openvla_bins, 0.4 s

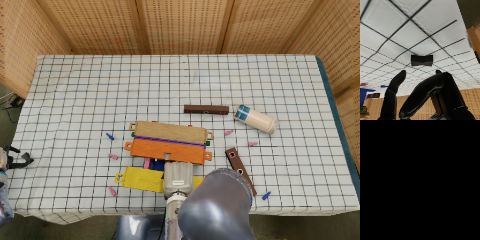R -34 194 646, -52 41 75, 4 -87 50, 63, tips -26 91 121, -39 142 137, -40 85 90, -52 87 72, -66 87 59. L -612 146 822, 42 -17 89, -76 -60 24, 57, tips 19 89 120, 39 136 139, 33 85 81, 45 87 64, 61 89 53. Camera 850, -1 -38 -93

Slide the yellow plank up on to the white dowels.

127 138 137 129 131 126 110 128 128 128 128 128 128 128 128 128 128 128 128 128 128 128 128 128 128 128 128 128 157 128 128 128 128 128 128 128 128 128 128 128 128 128 128 128
